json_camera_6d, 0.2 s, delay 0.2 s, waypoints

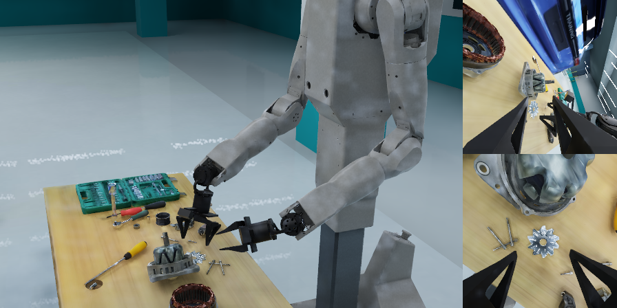R -117 276 1739, -18 98 3, -87 -17 46, 89. L -28 251 1535, -95 25 18, -22 -96 16, 41. Base. Camera 926, 0 -94 -34
{"right": {"position": [-0.117, 0.276, 1.739], "rotation": [-0.460, -0.052, -0.886, -0.870, -0.171, 0.462], "gripper": 0.089}, "left": {"position": [-0.028, 0.251, 1.535], "rotation": [-0.211, -0.117, -0.970, -0.221, -0.961, 0.164], "gripper": 0.041}, "base": [0.000, 0.000, 0.000]}

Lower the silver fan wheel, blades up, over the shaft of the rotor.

{"right": {"position": [-0.111, 0.310, 1.748], "rotation": [-0.452, -0.034, -0.891, -0.878, -0.159, 0.451], "gripper": 0.089}, "left": {"position": [-0.023, 0.287, 1.569], "rotation": [-0.178, 0.023, -0.984, -0.181, -0.984, 0.009], "gripper": 0.042}, "base": [0.000, 0.000, 0.001]}
